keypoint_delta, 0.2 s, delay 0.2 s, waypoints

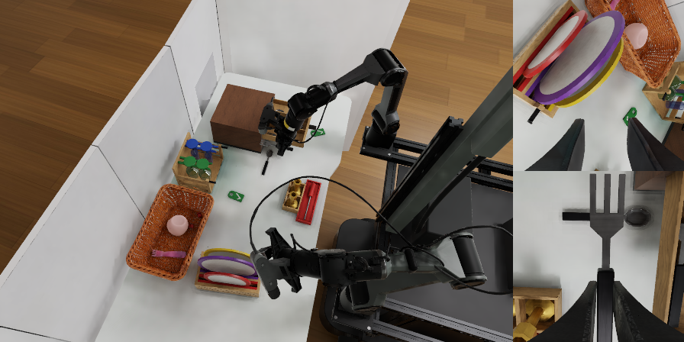R 86 964 689, -17 98 5, 27 0 96, 10. L 22 844 257, -58 74 33, -39 -61 69, 30. Camera 1107, 0 85 52, 100 0 0

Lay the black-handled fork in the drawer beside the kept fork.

R526481560504501509499501489 L500500500498497504502502497
